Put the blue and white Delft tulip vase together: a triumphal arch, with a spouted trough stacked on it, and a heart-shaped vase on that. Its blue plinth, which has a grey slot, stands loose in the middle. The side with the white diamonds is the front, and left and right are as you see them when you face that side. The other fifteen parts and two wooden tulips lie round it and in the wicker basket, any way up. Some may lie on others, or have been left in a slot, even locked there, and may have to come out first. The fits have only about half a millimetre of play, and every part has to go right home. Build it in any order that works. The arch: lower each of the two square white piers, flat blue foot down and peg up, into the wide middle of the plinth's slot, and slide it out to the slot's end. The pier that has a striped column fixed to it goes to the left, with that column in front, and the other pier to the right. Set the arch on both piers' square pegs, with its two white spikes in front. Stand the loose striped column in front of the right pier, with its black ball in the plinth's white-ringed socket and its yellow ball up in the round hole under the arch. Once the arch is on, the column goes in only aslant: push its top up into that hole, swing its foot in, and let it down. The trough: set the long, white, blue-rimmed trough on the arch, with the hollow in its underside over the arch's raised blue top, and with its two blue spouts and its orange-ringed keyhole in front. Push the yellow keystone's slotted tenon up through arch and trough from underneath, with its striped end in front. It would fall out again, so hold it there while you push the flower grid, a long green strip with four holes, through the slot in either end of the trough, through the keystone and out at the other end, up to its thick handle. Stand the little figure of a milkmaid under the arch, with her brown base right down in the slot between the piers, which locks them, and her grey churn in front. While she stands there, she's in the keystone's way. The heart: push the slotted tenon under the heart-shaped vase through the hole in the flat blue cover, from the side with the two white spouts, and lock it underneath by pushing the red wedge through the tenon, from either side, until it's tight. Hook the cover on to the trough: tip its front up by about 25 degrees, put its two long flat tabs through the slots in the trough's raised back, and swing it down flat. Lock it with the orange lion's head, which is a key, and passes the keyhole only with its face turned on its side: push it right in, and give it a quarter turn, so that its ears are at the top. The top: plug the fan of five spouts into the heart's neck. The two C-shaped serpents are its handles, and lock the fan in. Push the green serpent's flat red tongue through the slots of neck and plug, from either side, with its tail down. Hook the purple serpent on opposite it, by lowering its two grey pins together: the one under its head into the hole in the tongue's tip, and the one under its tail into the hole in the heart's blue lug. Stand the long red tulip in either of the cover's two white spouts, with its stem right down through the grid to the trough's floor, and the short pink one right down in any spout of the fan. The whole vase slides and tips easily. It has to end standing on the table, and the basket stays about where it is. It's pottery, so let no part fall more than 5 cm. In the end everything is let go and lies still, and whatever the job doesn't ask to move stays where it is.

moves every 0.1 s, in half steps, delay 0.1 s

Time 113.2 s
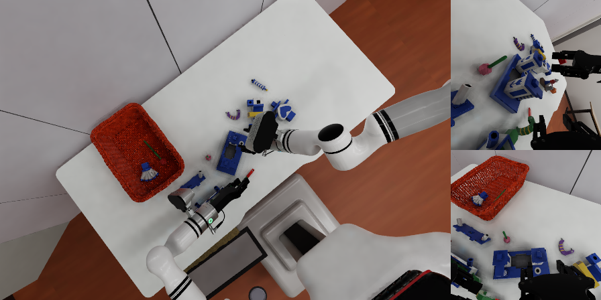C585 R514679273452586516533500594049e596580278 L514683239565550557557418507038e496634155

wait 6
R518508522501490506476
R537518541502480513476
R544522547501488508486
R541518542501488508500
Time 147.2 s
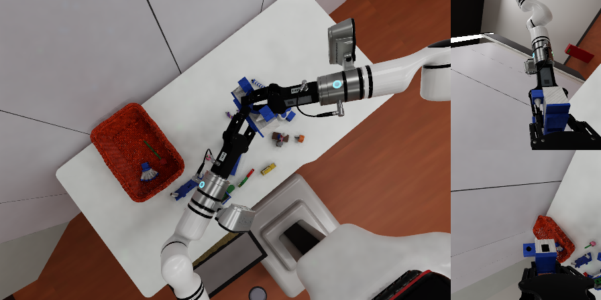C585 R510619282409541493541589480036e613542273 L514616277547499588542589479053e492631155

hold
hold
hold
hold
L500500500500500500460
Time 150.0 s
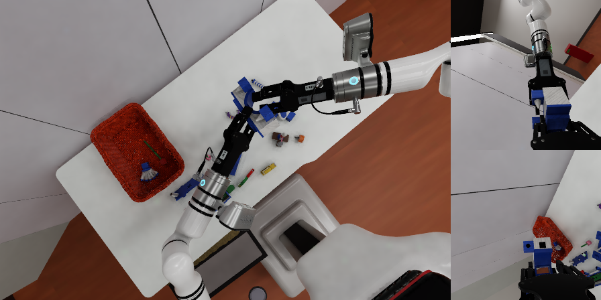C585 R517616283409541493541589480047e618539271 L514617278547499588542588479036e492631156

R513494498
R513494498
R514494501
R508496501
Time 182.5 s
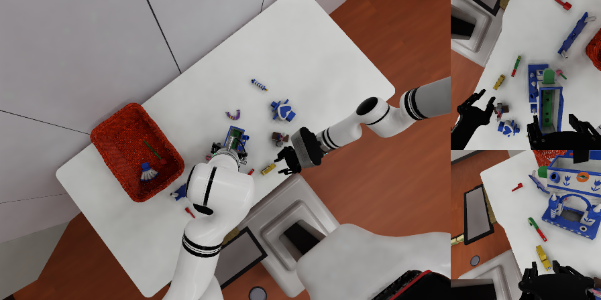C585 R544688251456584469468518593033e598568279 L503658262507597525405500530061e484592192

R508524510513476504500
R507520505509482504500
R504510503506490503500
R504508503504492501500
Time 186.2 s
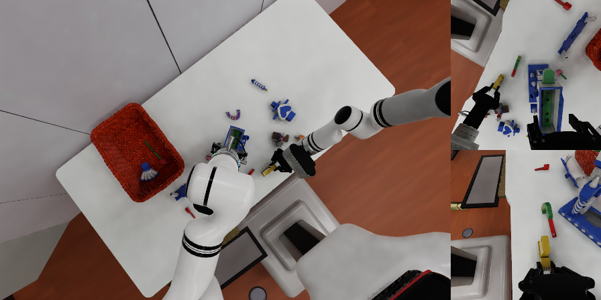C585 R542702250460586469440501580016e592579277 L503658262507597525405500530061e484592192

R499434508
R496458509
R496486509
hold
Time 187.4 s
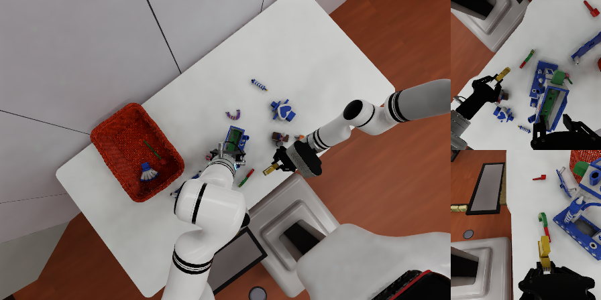C585 R542693251460586470441501580016e593570277 L503655260512594530401512503039e481595187

L494490487504466487500
L492492486504466487500
L492492486505466485500e496530475
L492492486503466484500e498532477
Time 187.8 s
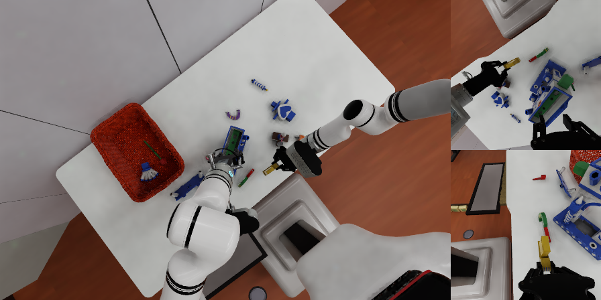C585 R542692251460586470441501580016e593570277 L501652258513591539406524474039e478599180

L499498486501466482500
L498498487503468482500
R491500503502514498490 L496498487503468482500
R483500505503530496490 L496500487504468480500
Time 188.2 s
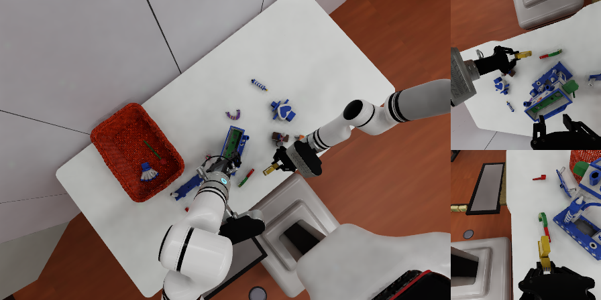C585 R541692251459587472444500583016e594571277 L501650255515589544420537453039e477605176

R483500505501536494490 L498500487504470480500
R486504508501536494490 L498500487502468478500
R484502507501536496490 L498500489502468478500
R488504508501536496490 L496502489502470478500
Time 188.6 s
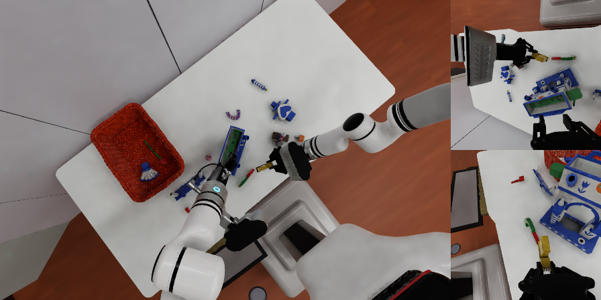C585 R537692252456588482464501593016e599574279 L500650254517585549438548438039e477609171

R488506508501536496490 L498502487502470478500
R489508504500534498490 L498500487502468478500
R487506502500534500490 L498502489502468478500e518538479
R486506501500534500490 L498504489502470478500e520538479
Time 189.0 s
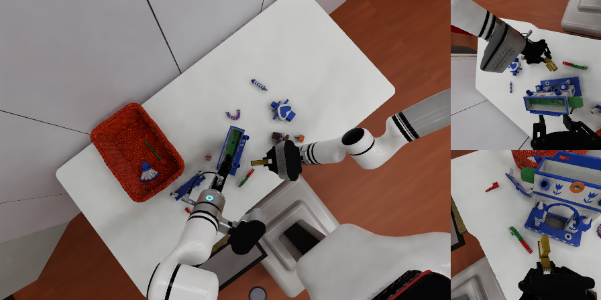C585 R533692255454589495491500600016e605584281 L499649251519582555463557427039e478614166

R484504499500534502490 L502508486502472476500
R482502497499534504490e505564485 L498506487503470474500
R478504498499532504490e498562479 L496508489501470474500
R474504499497532504490 L498508489501472474500
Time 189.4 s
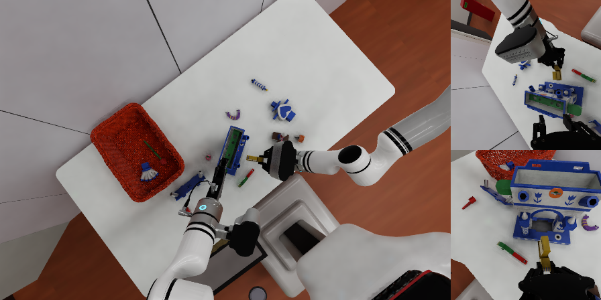C585 R529692256452587508517500599016e606595278 L499650249520577560490563423039e482621161

R462502505500522502490 L498508487501472472500
R452500510500510500490 L498508487501472472500
R449496511 L500510490501474472500
R452494510 L502508490501474472500
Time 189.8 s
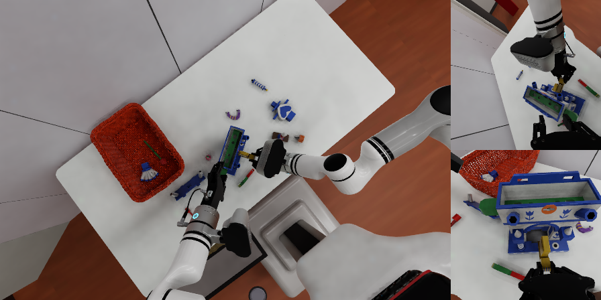C585 R521692259453587514531501595016e600600275 L498651247522573565519562424039e486626156

R454496508e472502489 L500510488501472472500
R452496508e472504487 L500512490501474472500
R473500501 L498516489501474470500
R491500496 L500516490501474470500e542530483
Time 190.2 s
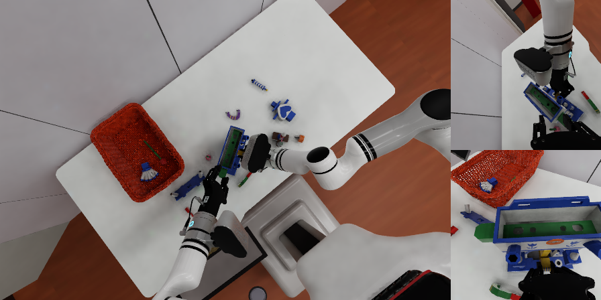C585 R512691261453587515531501595016e595600273 L497653245523568570546556431039e492632151

R501502496 L500520488500474467500e542528483
L500524488500476467500
L498526487500476467500
L500528488498476467500
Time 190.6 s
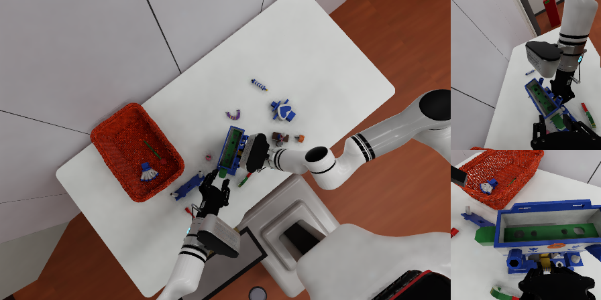C585 R511691261453587514531501595016e594599273 L496657242525561575571541443039e501637147

L500528490498478465500
L500526490500478465500e528510470
L498524489499478469500e524506466
L496524489498482475500
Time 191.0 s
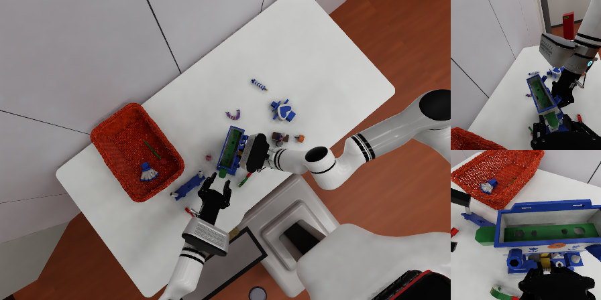C585 R511691261453587514531501595016e594599273 L496661241527556578585524453039e506639143

L496520491500484480500
L501510496500490488500
L501508496500492488500e500496478
L499510496501490486500e499496471
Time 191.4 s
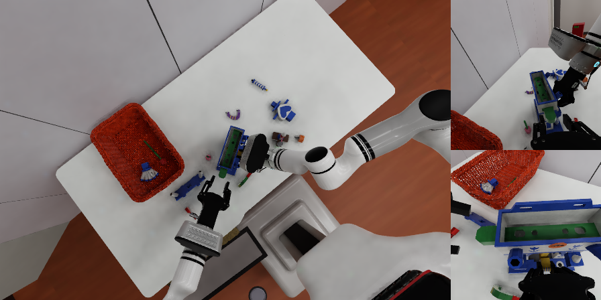C585 R511691261453587514531501595016e594600273 L497664240527552581592512462039e510640140

L492516490499488486500
L495516493499488484500
L499510496500492490500
Le500498490
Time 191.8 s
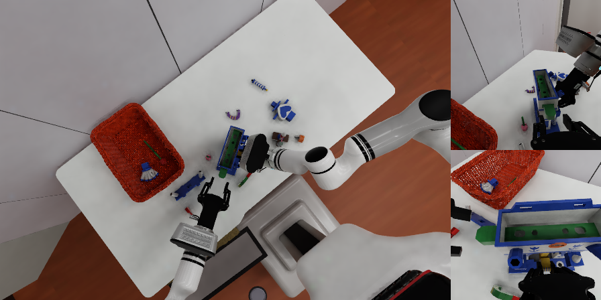C585 R511691261453587514531501595016e594600273 L495667238526551582595504468039e511640137

Le496496491
hold
hold
hold
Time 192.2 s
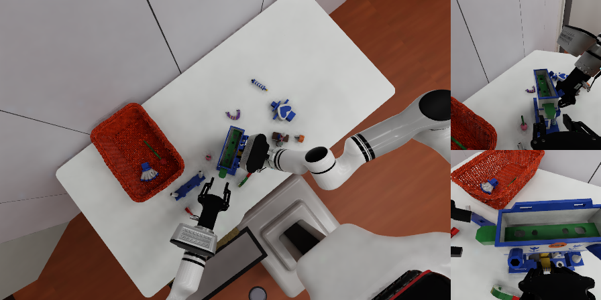C585 R511691261453587514531501595016e594600273 L495667238526551582595503469039e511640136

hold
L504506513
L506512521
L508514524
L504510521500500498500e490496498
L503506515e485494491
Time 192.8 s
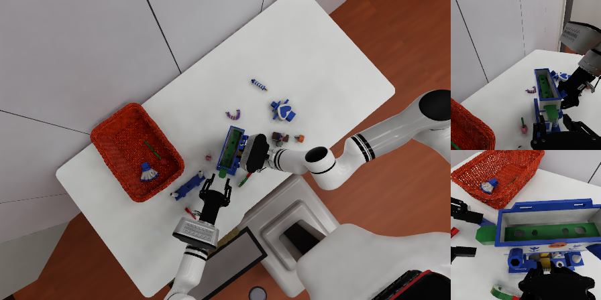C585 R511691261453587514531501595016e594600273 L497670242526550582595502469039e511640137

L499506508
L502506511
L504508513
L505508515e489496496
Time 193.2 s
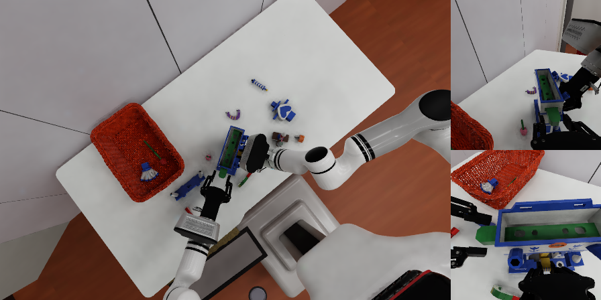C585 R511691261453587514531501595016e594600273 L497671244526550582595502469039e509640137

L504506511e485494491
L495502503
hold
hold
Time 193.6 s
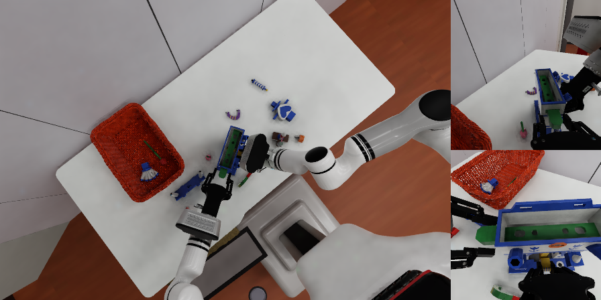C585 R511691261453587514531501595016e594600273 L497672245526550582595502469039e508639136

hold
L500500502502500500461
L500500502502500500461
L502500500500500498476
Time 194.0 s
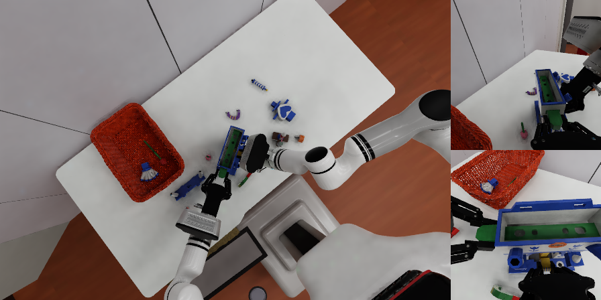C585 R511691261453587514531501595016e594600273 L497672246526550583595503469023e508639136

L502500500500500500479
L500500500500500500479
L500500500500500500479
L499500494
L496498487
L496498489
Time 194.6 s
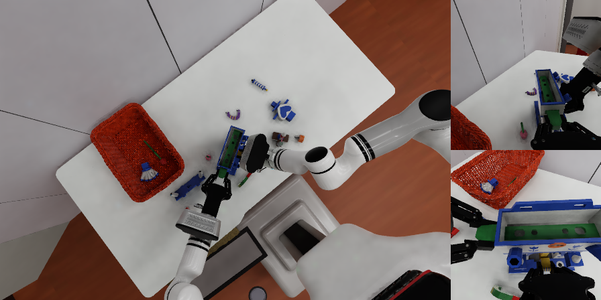C585 R511691261453587514531501595016e594600273 L497672245526550583595502469022e508639136

L496500491
L496500487
L496500487e491492480
L497500491e491492484
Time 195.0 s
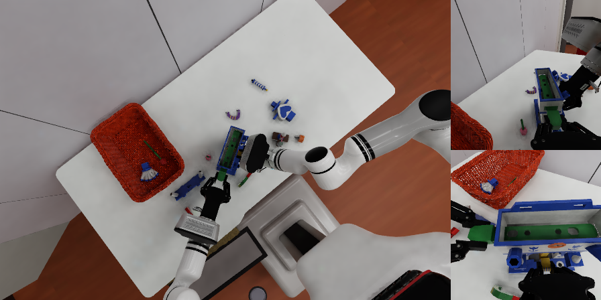C585 R511691261453587514531501595016e594600273 L497672243526550583595502469022e508638134

L495500495
hold
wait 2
L495498485
L489498470
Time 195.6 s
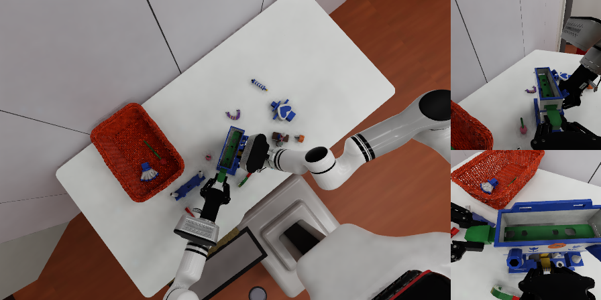C585 R511691261453587514531501595016e594600273 L496671242526550583595502469022e507638132

L488502463
L488502463
L488500463
L490500466
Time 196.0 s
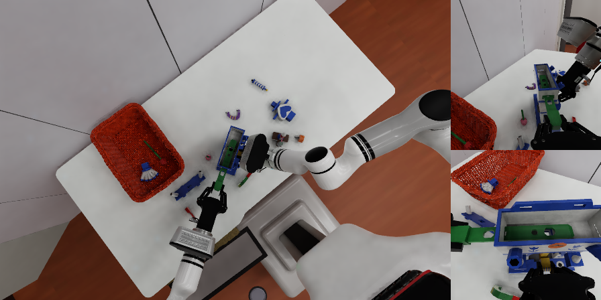C585 R511691261453587514531501595016e594600273 L494671235526550583595502469022e508636128

L494502479
L495502483
L495500481
L493500481
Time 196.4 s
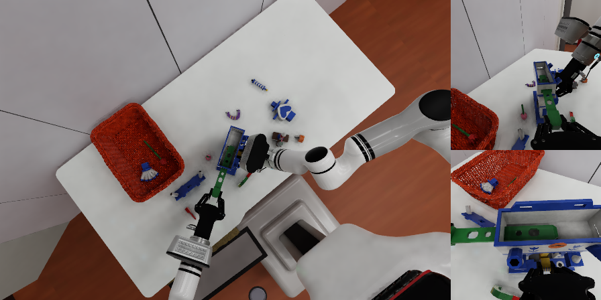C585 R511691261453587514531501595016e594600273 L493671231526550583595503469022e508635125

L495502485
L496502489
L498502489
L496500487
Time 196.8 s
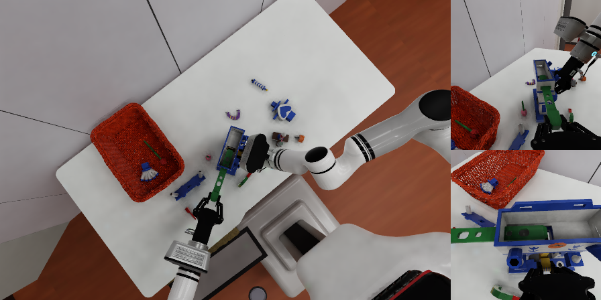C585 R511691261453587514531501595016e594600273 L492671228526550583595502469022e508635123

L496502487
L497502491
hold
hold
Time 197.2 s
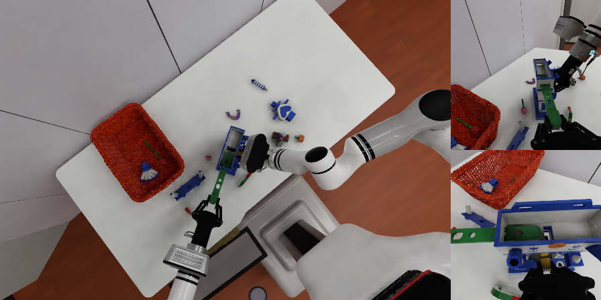C585 R511691261453587514531501595016e594600273 L491671226526550583595502469022e508634123

hold
R496500499502502502490
R494500499503504505490
hold
hold
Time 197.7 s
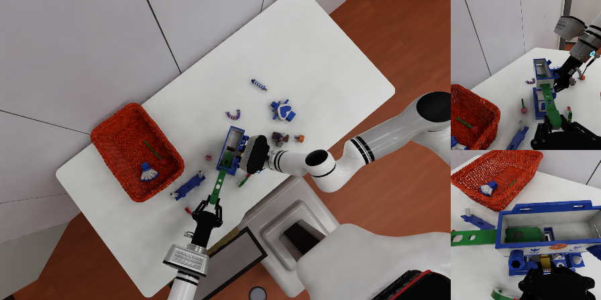C585 R510691261451586516532501595016e594601272 L491671226526550583595502469022e508634122

R502494502
R502490502
R499486504
R499486504
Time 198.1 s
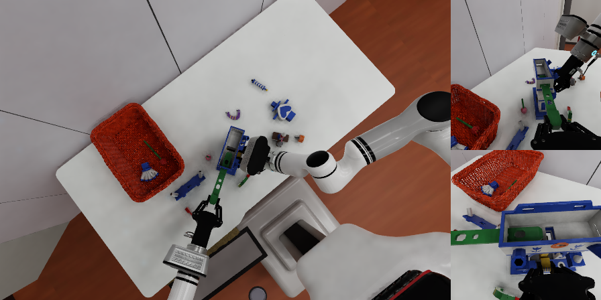C585 R511690260451586516532501595016e594600272 L491672226526550583595502469022e508634122

R499490504
R497494506
R497496506
R497496506
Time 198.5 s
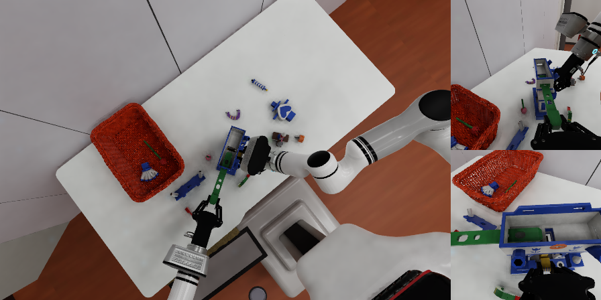C585 R511689260452586516532501595016e594600273 L491671226526550583595502469022e508634122

R497496506
R497496506
R497496506
R497496504
R498496502
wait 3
R498504502498500500490
R498510502498500502490
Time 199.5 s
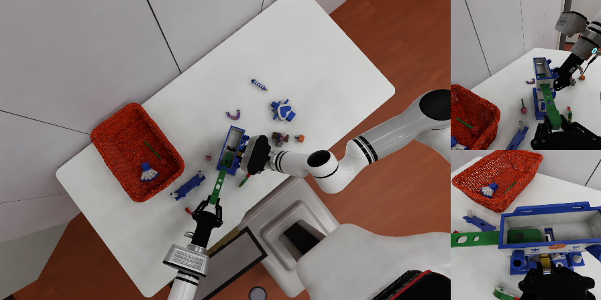C585 R511689261451586515532501595016e595600273 L491671226526550583595502469022e508634122

R499512504
R502516500498502502490
R502512498
R505508497
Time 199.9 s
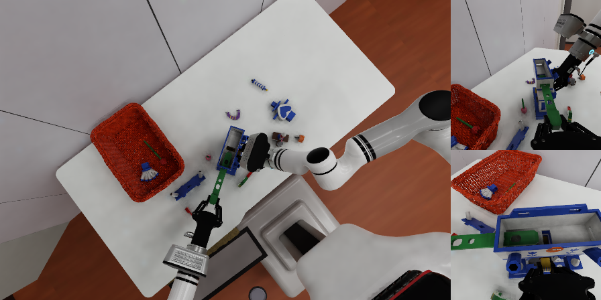C585 R510690262450585515533502595016e595601273 L491672226526550583595502469022e508634122

R505506497
R505506497
R505506497
R503504496
R501502496
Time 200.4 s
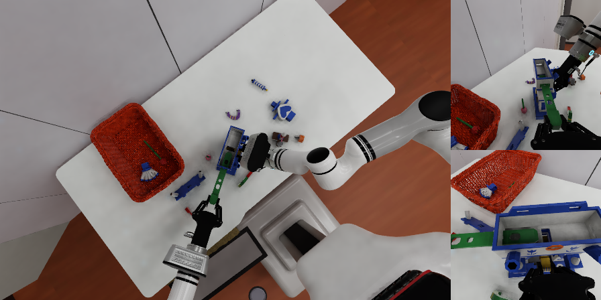C585 R510690262450585515533502594016e595601273 L491672226526550583595502469022e508634122

hold
hold
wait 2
R502496500
R502492500502498498490
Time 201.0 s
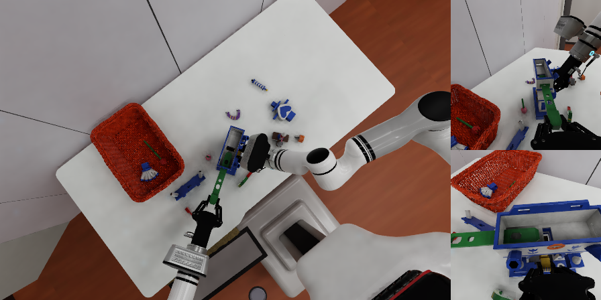C585 R510691261450585515533503594016e595601273 L491672226526550583595502469022e508634122

R500488500
R500486502
R499490504
R499496506
